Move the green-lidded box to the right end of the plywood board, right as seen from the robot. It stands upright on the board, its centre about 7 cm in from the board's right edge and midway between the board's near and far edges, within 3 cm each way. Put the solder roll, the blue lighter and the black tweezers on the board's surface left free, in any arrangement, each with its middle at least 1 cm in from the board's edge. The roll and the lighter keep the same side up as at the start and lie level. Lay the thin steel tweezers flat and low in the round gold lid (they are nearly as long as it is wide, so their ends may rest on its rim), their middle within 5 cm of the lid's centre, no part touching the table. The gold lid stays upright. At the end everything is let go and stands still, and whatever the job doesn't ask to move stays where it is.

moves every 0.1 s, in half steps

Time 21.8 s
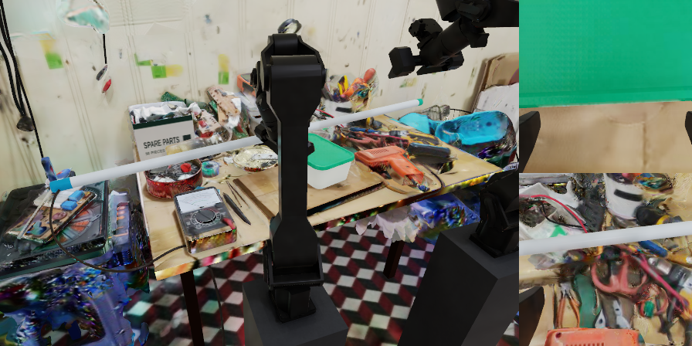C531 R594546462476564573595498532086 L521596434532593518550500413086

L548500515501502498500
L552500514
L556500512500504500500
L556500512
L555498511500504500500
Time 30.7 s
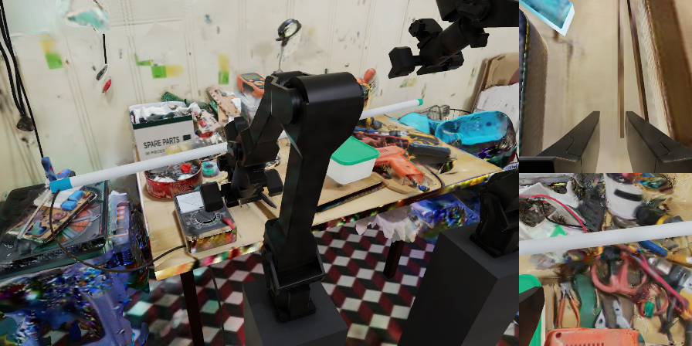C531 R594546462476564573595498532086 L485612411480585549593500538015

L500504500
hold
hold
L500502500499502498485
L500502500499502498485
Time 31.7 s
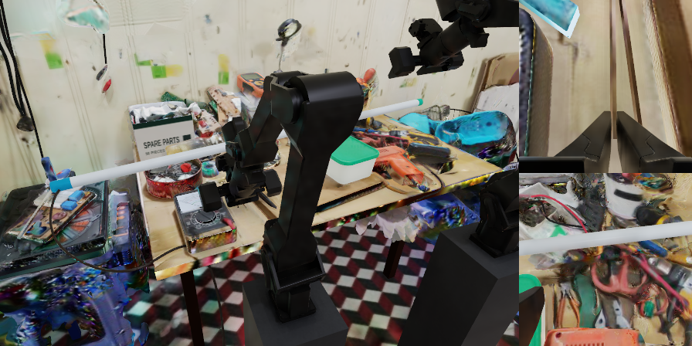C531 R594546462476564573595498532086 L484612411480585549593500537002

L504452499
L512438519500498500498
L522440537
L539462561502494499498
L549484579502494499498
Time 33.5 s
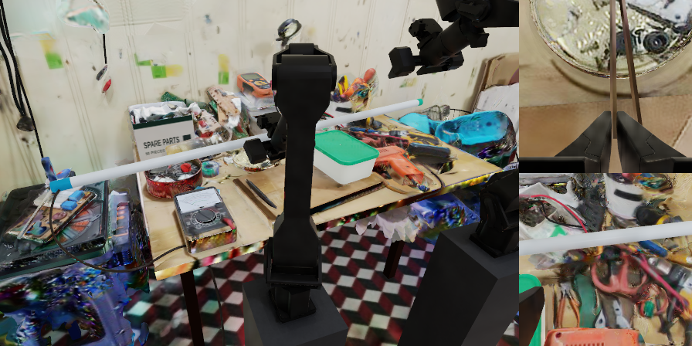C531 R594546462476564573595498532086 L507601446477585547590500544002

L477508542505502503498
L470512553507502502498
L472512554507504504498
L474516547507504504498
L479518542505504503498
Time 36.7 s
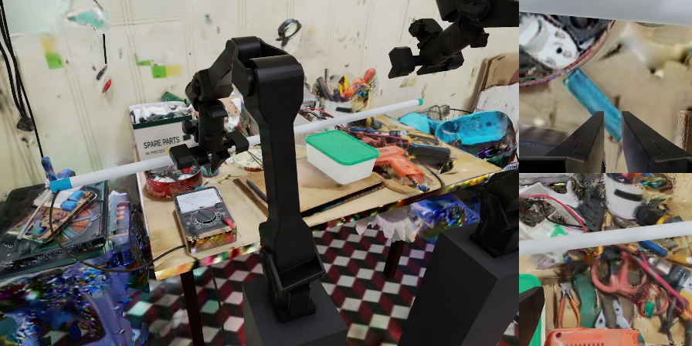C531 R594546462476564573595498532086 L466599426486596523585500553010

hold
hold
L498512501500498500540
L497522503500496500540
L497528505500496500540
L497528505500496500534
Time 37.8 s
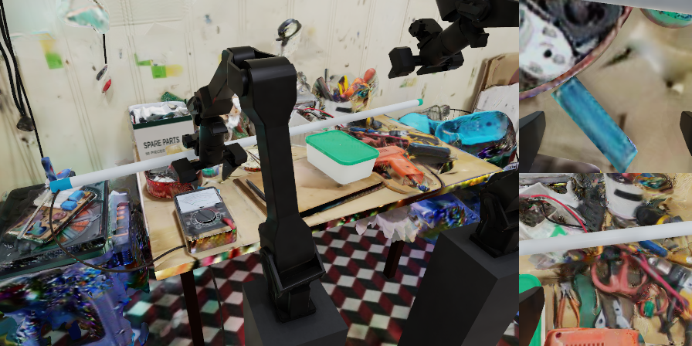C531 R594546462476564573595498532086 L465609427485596522582500557080

L497520503
L499516502
L499512502
L498506501
hold
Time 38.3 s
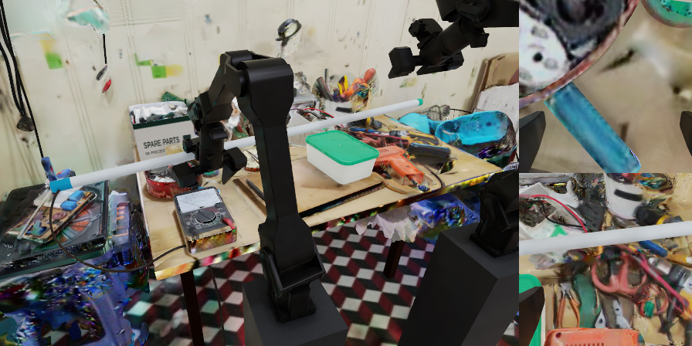C531 R594546462476564573595498532086 L465612428485596522582500557080

hold
hold
L500500500500498500460
L500500500500498500460
L500500500500500500460
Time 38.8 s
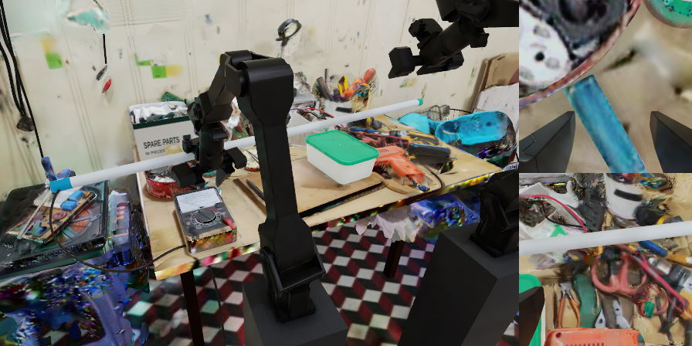C531 R594546462476564573595498532086 L465612428485596522582500557033

L500500500500500500462
L500500500500500500484
L500500500500500500490
L500500500500500500492
L500500500500500500492
L500500500500500500492
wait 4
L502474499
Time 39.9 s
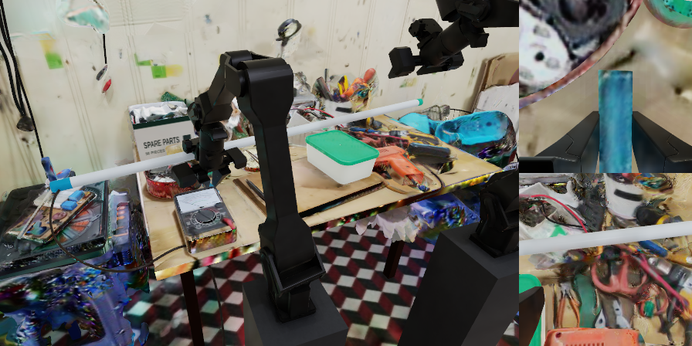C531 R594546462476564573595498532086 L465612428485596522582500557015

L503448497
L513430494
L522428491
L559458487500504500490
L590488479500506500490
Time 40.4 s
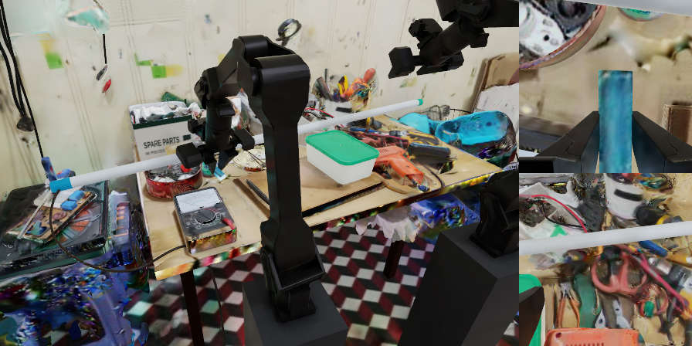C531 R594546462476564573595498532086 L473599426485596522583500556015

L607506474499506498490
L605506475499506498490
L604506477
L606506477500506500490
L605506475499506498490
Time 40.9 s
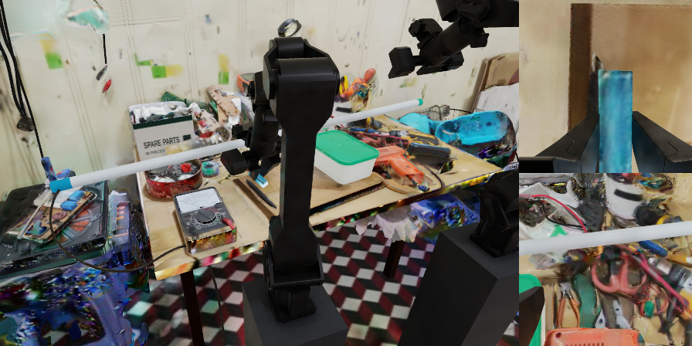C531 R594546462476564573595498532086 L500600420487596523586500551015

L605506475499506498490
L584518479
L562530485500502500490
L529534493
L510534497
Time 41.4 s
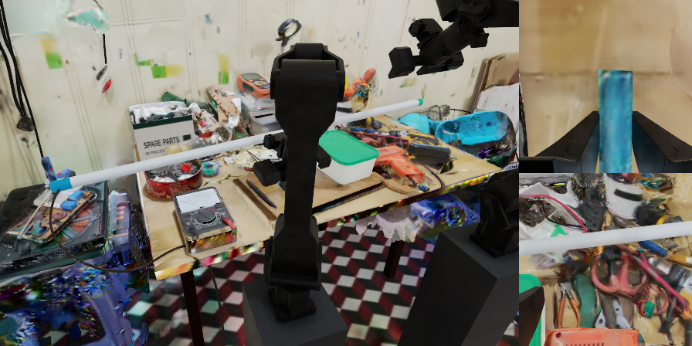C531 R594546462476564573595498532086 L515605416487596523587500549015

L498520499
L499508498
hold
hold
L500490500502500499540
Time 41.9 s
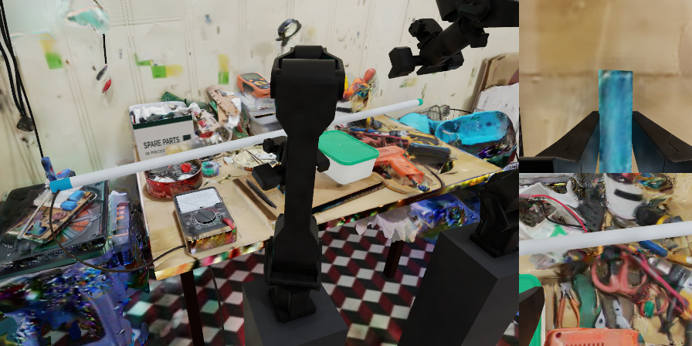C531 R594546462476564573595498532086 L515607416487596523587500550018

L500480500502500499540
L493456504508500506540
L488438508516500510524
L452458527523498514506
L418484546525498515500
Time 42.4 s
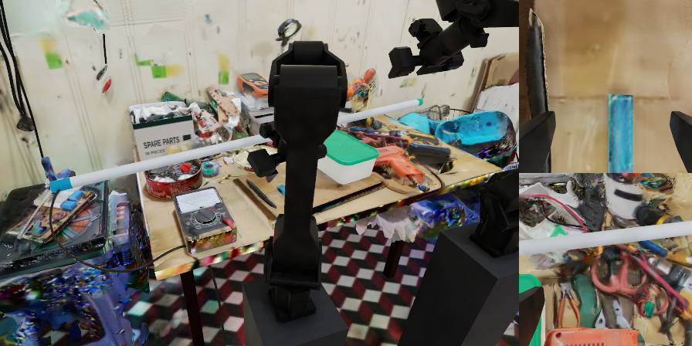C531 R594546462476564573595498532086 L509597419481592534587500550068

L399502553524498516500
L401502553523498514500
L403508552523498514500
L403512552524498516500
L407518551524498516500
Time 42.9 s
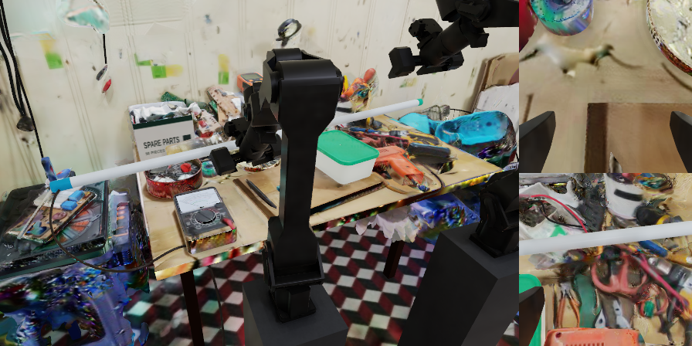C531 R594546462476564573595498532086 L484599433469579552586500552068

L411522550523498514500
L429522540518498511500
L445520531513500509500
L474512516507500504500
L491506505
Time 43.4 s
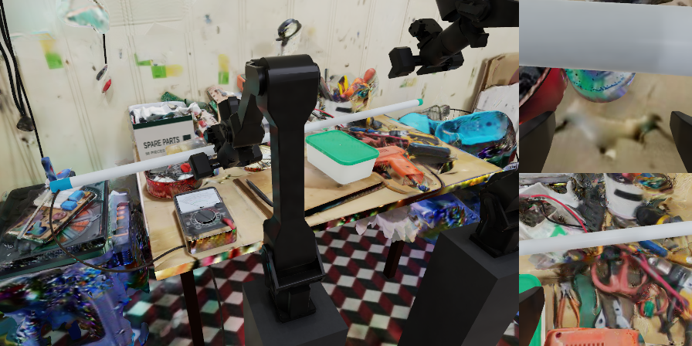C531 R594546462476564573595498532086 L470604441463570561585500552068

hold
hold
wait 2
L494512514508498506500
L488524529514498512500
L483526532519496513500
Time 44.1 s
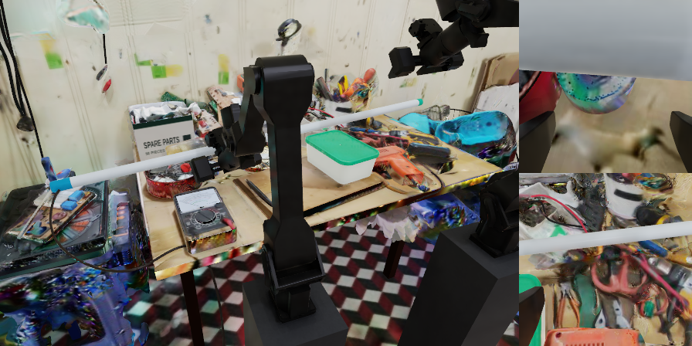C531 R594546462476564573595498532086 L469607444459564565585500553068

L484522530518496511500
L488514522513496509500
L490506516511498507500
L495502510506498505500
L495500510505498503500
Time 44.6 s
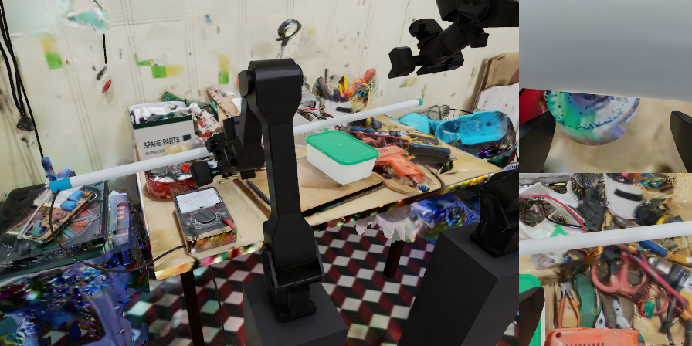C531 R594546462476564573595498532086 L466610449454555570583500555068

L502500508501500502500
L508500506500504500500
L514498506498506499500
L519498507498506499500
L521498508498506499500
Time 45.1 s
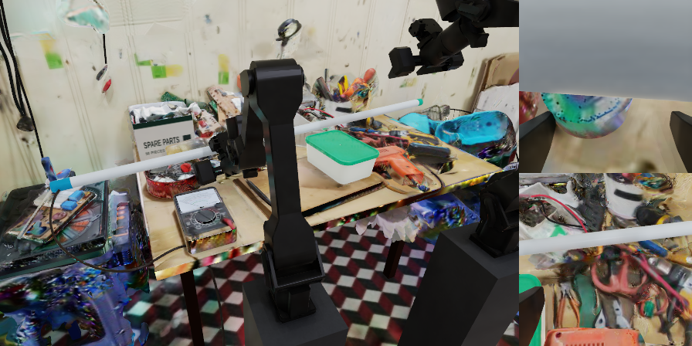C531 R594546462476564573595498532086 L469610450456556570585501553068

L521500508498508499500
L512498505
hold
hold
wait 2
L493498496502496501500
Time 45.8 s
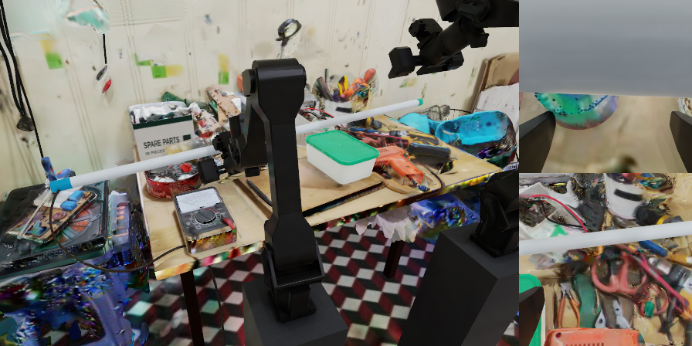C531 R594546462476564573595498532086 L472610451458556571587500550068

L489500493505494503500
L484500494510490505500
L478500496512488507500
L479500506513490509500
L483500511513490509500
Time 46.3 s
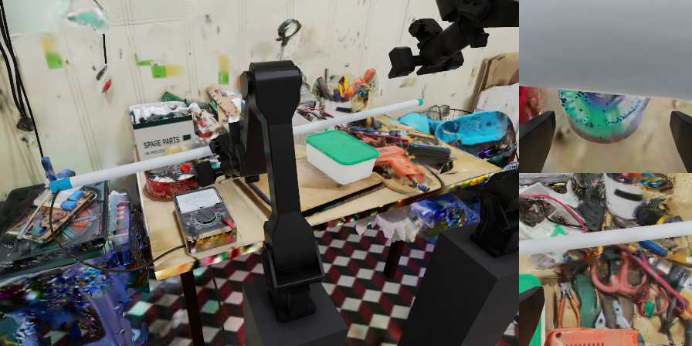C531 R594546462476564573595498532086 L467609451450547572582500557068

L488498514511492509500
L492498515511494507500
L495500512507496504500
L497500509505496503500
L497500505
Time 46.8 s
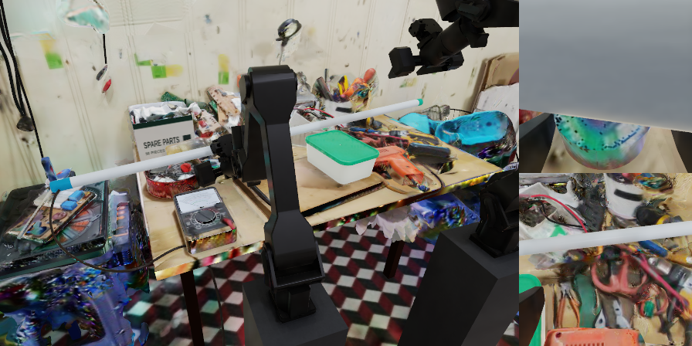C531 R594546462476564573595498532086 L465609454444539573580501560068

hold
hold
hold
L502502499498500501460
L502502499498500501460
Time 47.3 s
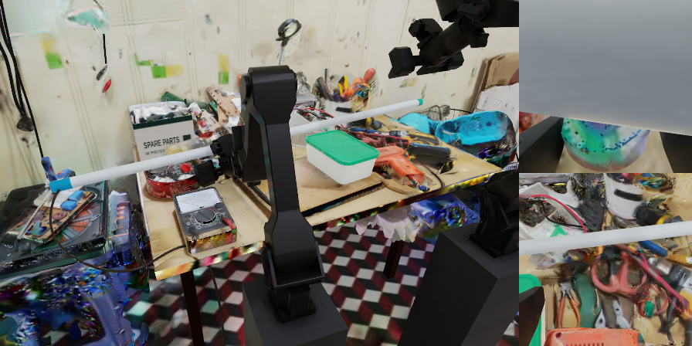C531 R594546462476564573595498532086 L465609454444539573579501561043

L500500500500500500465
L500500500500500500487
L500500500500500500491
L501498502500500500492
L500500500500500500492
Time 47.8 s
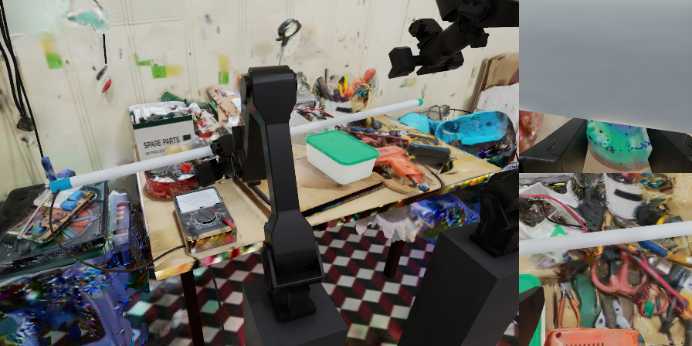C531 R594546462476564573595498532086 L465609454444540573579501561028

hold
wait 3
L507496489500508500490
L515490479500516500490
L533478478500526500490
L547466482501530502490
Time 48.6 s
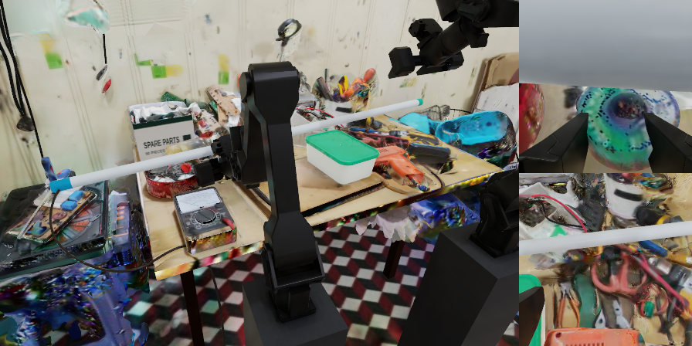C531 R594546462476564573595498532086 L469606451453539579586500551027

L558462485501530502490
L564464483498530501490
L575474478498526501490
L584482475500522500490
L592492472500516500490
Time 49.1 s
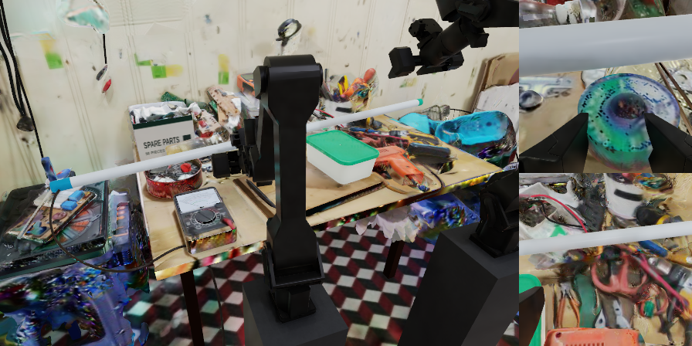C531 R594546462476564573595498532086 L488599446472540587595501530027

L593494470500514500490
L595496467499512498490
L593496468499512498490
L570512477500508500490
L550524485500506500490
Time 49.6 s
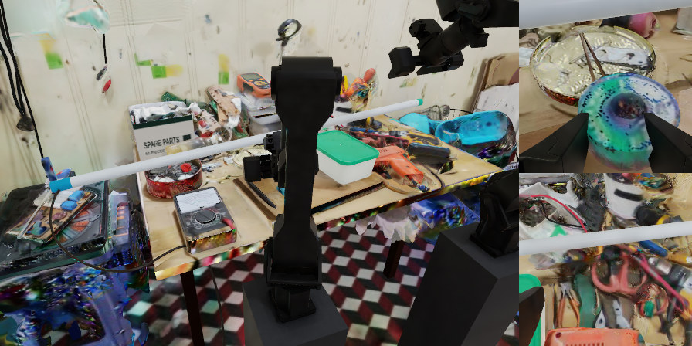C531 R594546462476564573595498532086 L509599439481540590598501521027

L521528492
L508528498
L500516500
L502504499
hold
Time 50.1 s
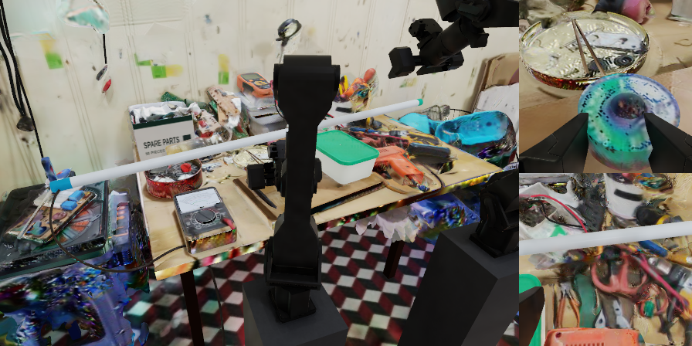C531 R594546462476564573595498532086 L510604438481540590598501520027

hold
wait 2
L499494498500500500540
L500490494498500499540
L504468484482502497529
L507448475469502495508
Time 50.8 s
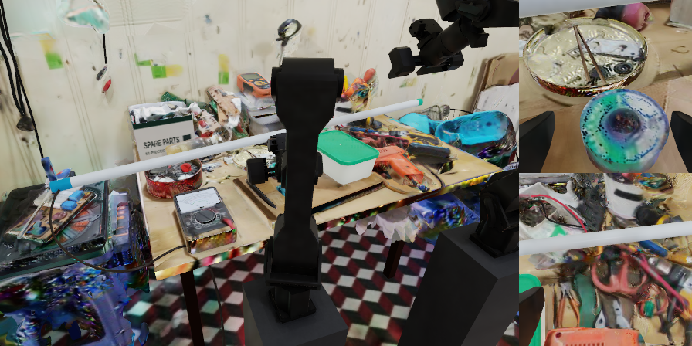C531 R594546462476564573595498532086 L511599436482546587598501520067

L514424464453502491500
L523410458445504489500
L528402454440504489500
L530404453440504487500
L525418463453502489500
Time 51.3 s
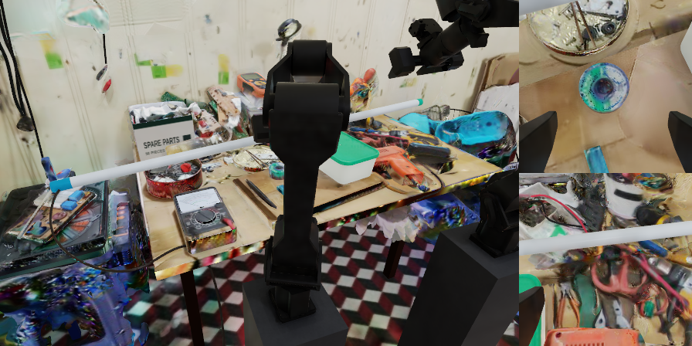C531 R594546462476564573595498532086 L516576426490582556599500517066

L519438471462502493500
L511470486480502496500
L503490497493500498500
hold
hold
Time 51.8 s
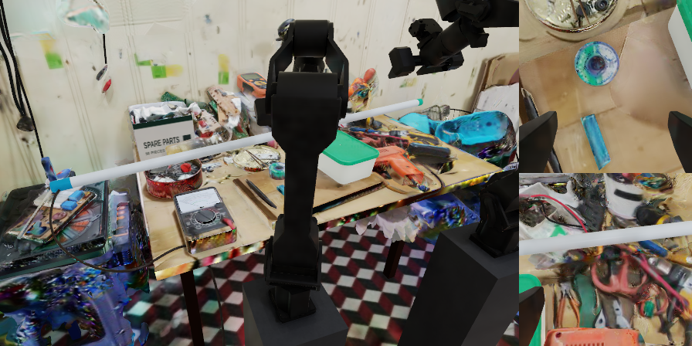C531 R594546462476564573595498532086 L518571424493589545599500516066

hold
hold
hold
hold
hold
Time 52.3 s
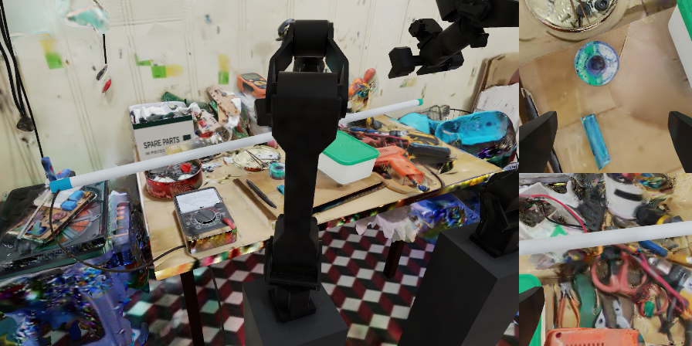C531 R594546462476564573595498532086 L518571424493589545599500516066

hold
hold
hold
hold
hold
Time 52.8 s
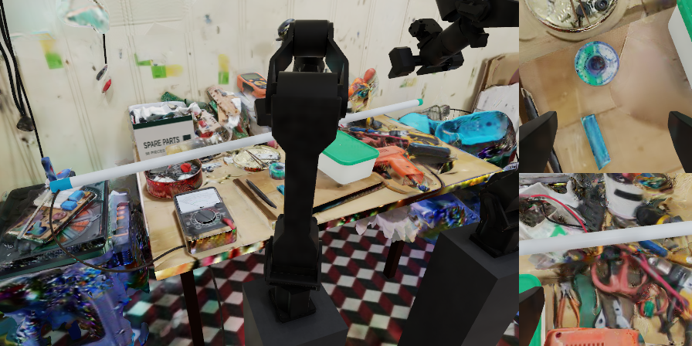C531 R594546462476564573595498532086 L518571424493589545599500516066

done
